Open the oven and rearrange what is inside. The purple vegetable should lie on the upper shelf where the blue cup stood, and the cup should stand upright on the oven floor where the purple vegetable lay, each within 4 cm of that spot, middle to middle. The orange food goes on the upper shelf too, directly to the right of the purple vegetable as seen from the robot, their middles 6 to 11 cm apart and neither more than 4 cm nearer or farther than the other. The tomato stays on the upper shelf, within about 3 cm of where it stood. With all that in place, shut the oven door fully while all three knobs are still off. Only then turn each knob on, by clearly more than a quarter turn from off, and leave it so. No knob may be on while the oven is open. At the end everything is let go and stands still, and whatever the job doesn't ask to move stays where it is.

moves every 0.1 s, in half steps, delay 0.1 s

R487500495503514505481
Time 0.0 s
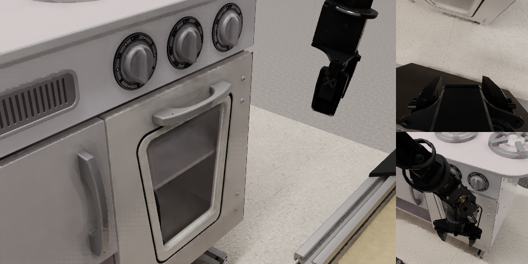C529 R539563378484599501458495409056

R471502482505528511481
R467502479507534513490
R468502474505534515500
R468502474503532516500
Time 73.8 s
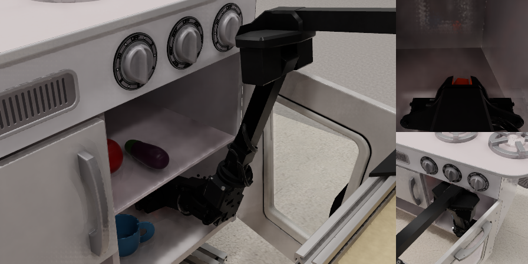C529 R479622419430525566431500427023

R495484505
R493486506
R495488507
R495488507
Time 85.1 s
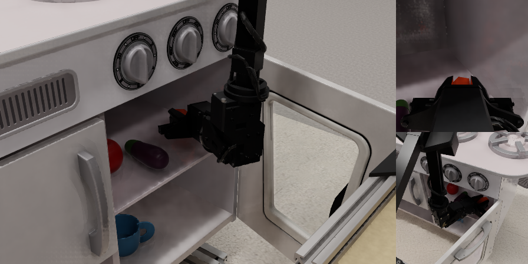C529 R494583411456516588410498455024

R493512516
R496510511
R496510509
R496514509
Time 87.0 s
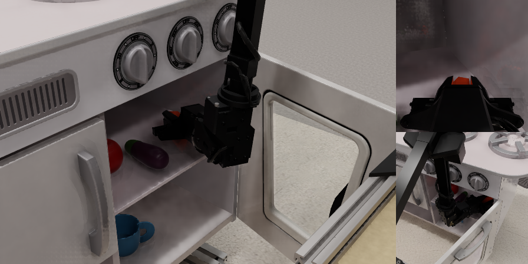C529 R492586415456516588411498455025

R501476496490502502508
R499454496481504508500
R490448494479504517500
R479454490478504521500
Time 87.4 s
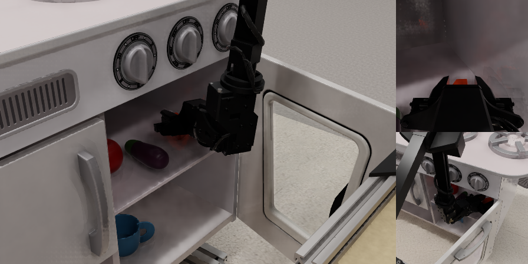C529 R492584414456524586411494456035

R463474473482502518500
R446480461489500517500
R448486460494496511500
R469500478498496509500
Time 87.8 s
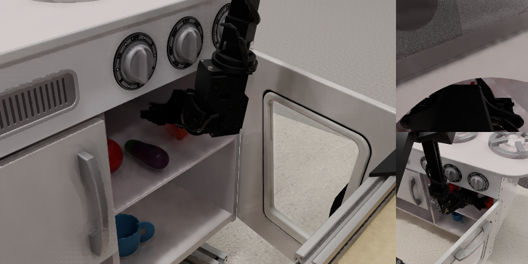C529 R487581409454531583411481458035

R487516497499502506500
R497524505
R507532503
R508516510500498502500
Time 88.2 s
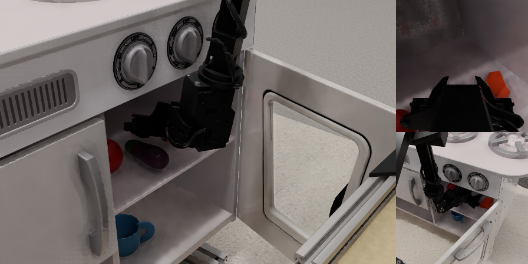C529 R483585407451531582413478456035

R512502518502492500500
R517498523507490492500
R517496521508490490500
R513498513507494492500
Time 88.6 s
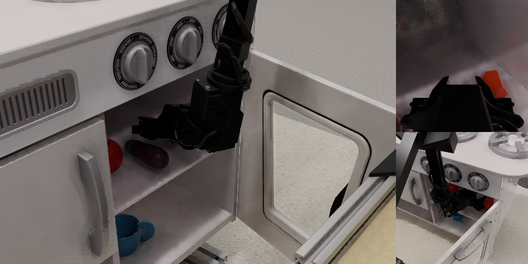C529 R485587411447531579415482450035

R511496512509494494500
R508496507511490494500
R510496510511492494500
R510496508507496496500
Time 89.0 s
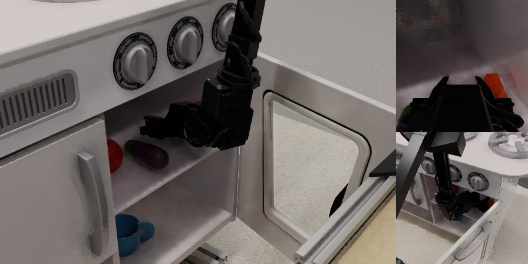C529 R486587412445529578417488445035

R508494507503498497500
R508494507503496497500
R508494508504496499500
R506492507
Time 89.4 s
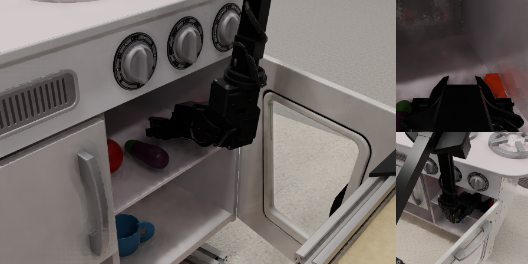C529 R488588414443529577419492442035

R502494502
R500492500
R500492500
R500492502
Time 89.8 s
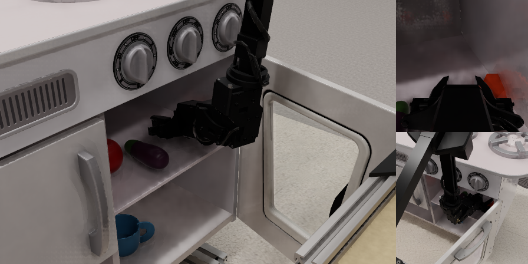C529 R489587414443529577419492442035

R500494500
R500496500
hold
hold
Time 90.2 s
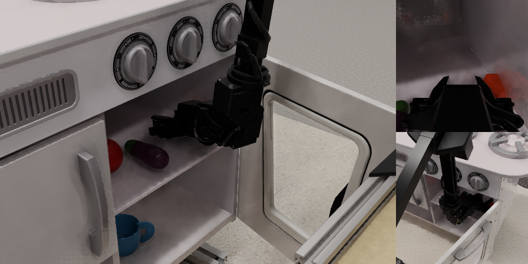C529 R489587414443528577419492442035

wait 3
R501496494495514505500
R497490484492528512500
R502496479496530509500
R500498480503526503500
R501500494507516496500
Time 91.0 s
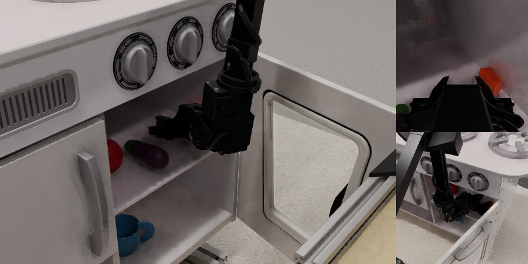C529 R492587412459528587409488461035

R497500505509506494500
R499502515508502492500
R503504512507500492500
R500502510507498494500
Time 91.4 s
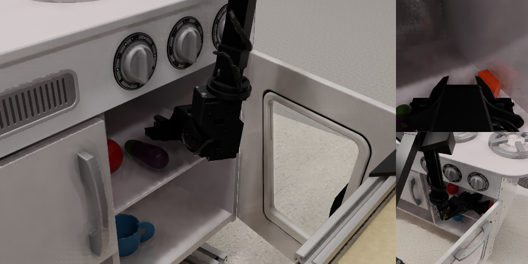C529 R491587412461526589408496461035

R500502510
R502502510
R503504514502500498500
R505504515
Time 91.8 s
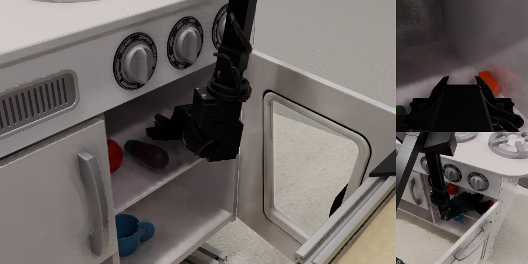C529 R491586413461524589408498460035

R507504513
R506504511
R506502511
R506502511
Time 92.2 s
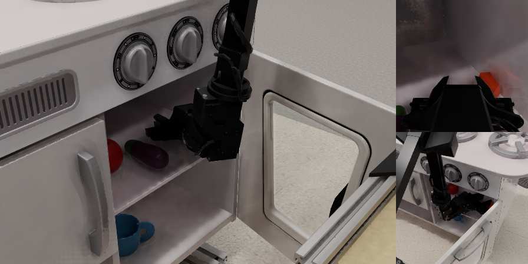C529 R490587413460524589409499459035

R506502511
R506504509
R504502507
R503500505
R503500505
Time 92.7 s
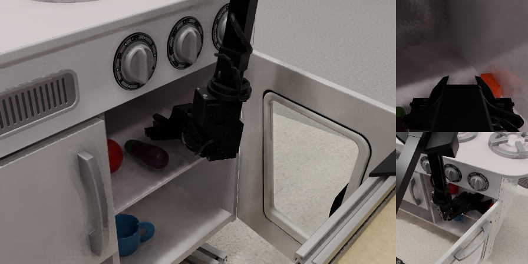C529 R490587414459523588409499459035

R505502503
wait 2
R494498493
R486494483
R493472469
R497446458
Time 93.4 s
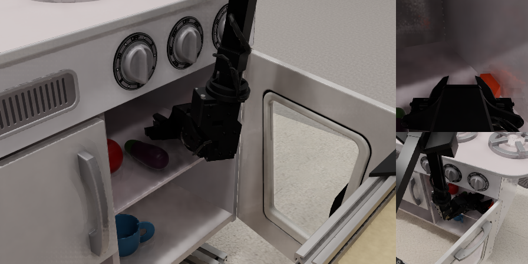C529 R491586413463524590408500462035

R495446440498488498500
R493454430496480499500
R489470414493468497500
R488482410491464496500
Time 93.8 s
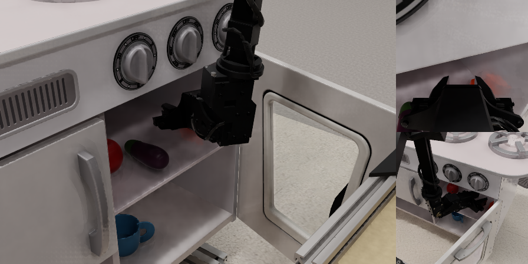C529 R495578404459528587410502457035

R492492434493474497500
R489494439494474499500
R489494439494472499500
R491496441494474499500
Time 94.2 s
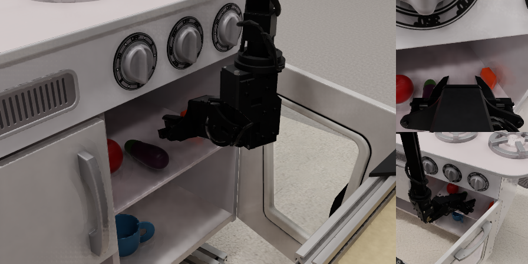C529 R495578394448534578417503444035

R490494455496480501500
R489494461496484501500
R489496461496484501500
R487496460494482501500
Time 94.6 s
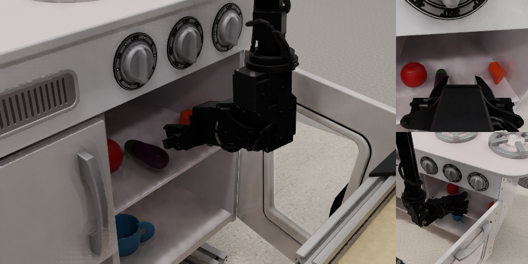C529 R495578390443536574422503438035

R490494463496484501500
R489494470497486503500
R489496468496486501500
R489496470496488501500
